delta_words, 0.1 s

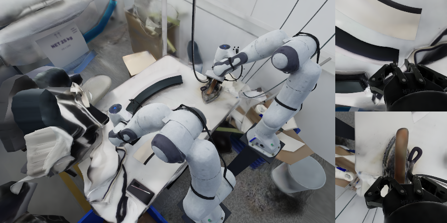R 360 1041 966, 1 100 0, -87 1 49, 58. L -263 1068 506, 1 100 0, -48 0 -88, 35. Camera 1139, 0 83 56, 100 0 0

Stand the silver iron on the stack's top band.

R near 3 tipleft 1 close 42 L right 0 close 1
